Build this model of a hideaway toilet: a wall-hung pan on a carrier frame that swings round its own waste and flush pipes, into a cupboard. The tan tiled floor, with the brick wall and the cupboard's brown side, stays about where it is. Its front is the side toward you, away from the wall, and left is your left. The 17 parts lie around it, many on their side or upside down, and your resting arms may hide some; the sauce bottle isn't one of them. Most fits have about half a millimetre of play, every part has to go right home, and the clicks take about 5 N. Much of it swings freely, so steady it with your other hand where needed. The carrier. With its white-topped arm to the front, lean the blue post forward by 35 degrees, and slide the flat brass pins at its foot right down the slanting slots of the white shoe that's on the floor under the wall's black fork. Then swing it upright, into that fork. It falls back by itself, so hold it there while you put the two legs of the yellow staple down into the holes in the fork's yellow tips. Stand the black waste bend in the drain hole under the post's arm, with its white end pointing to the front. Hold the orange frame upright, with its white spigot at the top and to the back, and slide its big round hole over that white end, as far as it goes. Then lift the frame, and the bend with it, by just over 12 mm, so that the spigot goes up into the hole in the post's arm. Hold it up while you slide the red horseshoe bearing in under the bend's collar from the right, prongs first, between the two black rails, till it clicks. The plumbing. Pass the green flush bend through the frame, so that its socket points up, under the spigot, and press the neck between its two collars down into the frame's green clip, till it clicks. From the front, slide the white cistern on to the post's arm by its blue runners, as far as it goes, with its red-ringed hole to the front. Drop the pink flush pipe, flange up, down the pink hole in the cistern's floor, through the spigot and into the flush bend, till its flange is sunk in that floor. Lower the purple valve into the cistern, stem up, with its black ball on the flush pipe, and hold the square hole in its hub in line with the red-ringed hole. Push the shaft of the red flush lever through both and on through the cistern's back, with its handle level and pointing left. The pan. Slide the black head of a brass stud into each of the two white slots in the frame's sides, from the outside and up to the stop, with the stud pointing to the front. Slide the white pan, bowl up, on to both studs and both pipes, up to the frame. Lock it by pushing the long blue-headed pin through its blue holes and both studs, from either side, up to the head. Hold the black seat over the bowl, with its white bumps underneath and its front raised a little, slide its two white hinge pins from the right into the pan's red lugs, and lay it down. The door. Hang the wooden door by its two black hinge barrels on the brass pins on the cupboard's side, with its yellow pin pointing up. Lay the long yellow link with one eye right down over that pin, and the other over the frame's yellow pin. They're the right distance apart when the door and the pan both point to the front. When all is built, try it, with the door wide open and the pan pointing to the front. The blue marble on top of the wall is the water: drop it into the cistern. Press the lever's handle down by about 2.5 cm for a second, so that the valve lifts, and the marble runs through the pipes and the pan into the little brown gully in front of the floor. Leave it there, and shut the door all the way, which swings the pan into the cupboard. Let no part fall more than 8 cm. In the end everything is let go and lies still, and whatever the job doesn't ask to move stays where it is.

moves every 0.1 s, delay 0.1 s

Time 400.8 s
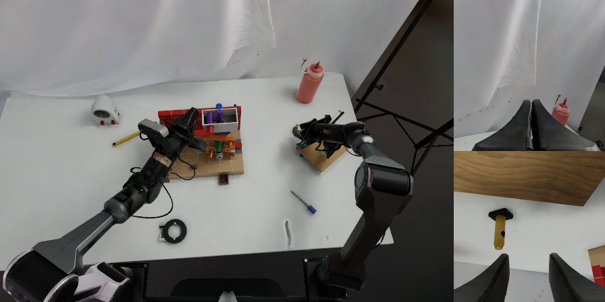C565 R565718374454572551425499434034 L478646352552489585581477447000

R512503512501508500500 L506475504517509514500
R506501509501505500500 L505478504516508515500
R504496508502503500500 L504483504515508516500
R503494508502503500500 L503486503514508517500
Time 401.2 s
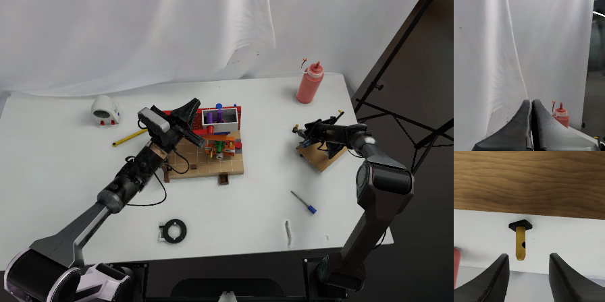C565 R567720375456573553422498437034 L480640352562484577578499437000

R503494508502503500500 L500491503513507518500
R503495508502503500500 L498494504512507518500
R502496506 L496499505510506519500
R501497503 L494502506509505520500
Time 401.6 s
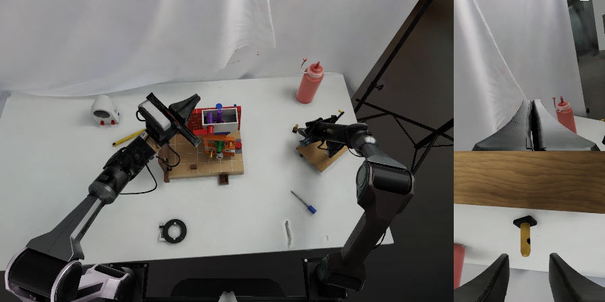C565 R568719377457572555421499439034 L481637353572488568568527432000

L491506507508504521500
L488508508507503521500
L484512509506502522500
L481514510505501522500
